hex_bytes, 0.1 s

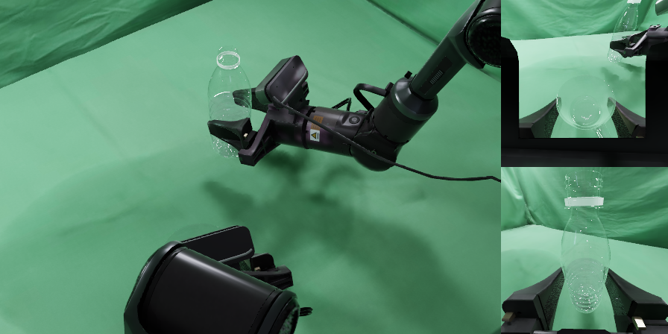R -26 740 776, -85 23 47, 48 0 88, 60. L -56 756 523, -34 47 81, 93 2 38, 88. Camera 810, 0 74 67, 100 0 0

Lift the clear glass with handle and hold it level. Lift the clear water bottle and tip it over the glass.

800800800800800800CE78047FC8067EC7E97D6877
